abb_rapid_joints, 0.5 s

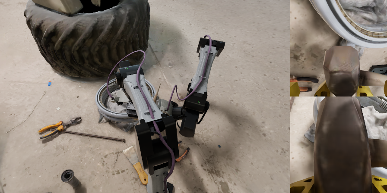R joints 93 94 58 -57 60 73, 131 -32 132, 87 1 -49, 19 -93 31, 41. L joints -50 101 97 -77 16 -60, 196 0 191, -11 -28 -95, 18 -95 26, 80. Camera 8 420 799, 25 -60 -76, -92 -38 0
T_ROB_R: MoveAbsJ [92.8,93.9,57.7,-57.5,60.5,73.4], vmax, fine, tool0;
T_ROB_R: g_MoveTo 40.9;
T_ROB_L: MoveAbsJ [-49.7,101.3,97.2,-77.3,15.8,-60.2], vmax, fine, tool0;
T_ROB_L: g_MoveTo 79.5;

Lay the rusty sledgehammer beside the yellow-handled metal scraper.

T_ROB_R: MoveAbsJ [92.8,93.7,58.0,-57.5,64.2,72.9], vmax, fine, tool0;
T_ROB_R: g_MoveTo 0.0;
T_ROB_L: MoveAbsJ [-49.9,101.9,90.7,-69.8,18.2,-60.7], vmax, fine, tool0;
T_ROB_L: g_MoveTo 79.8;
